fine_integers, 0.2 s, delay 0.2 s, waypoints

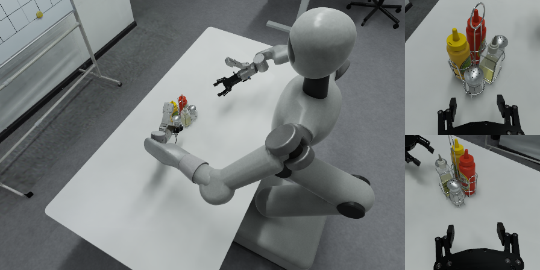R 460 -207 135, 63 60 -49, 69 -72 0, 70. L 554 99 100, 26 -77 -59, -95 -32 0, 67. Camera 3 788 1232, 28 -51 -81, -87 -49 0
45979,-20686,13531,-22586,-9042,-13168,7025,55391,9862,9996,19517,-14041,9945,6729

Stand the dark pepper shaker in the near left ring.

45974,-20688,13532,-22485,-9121,-13084,7060,54066,13616,13390,19515,-14076,9873,7044
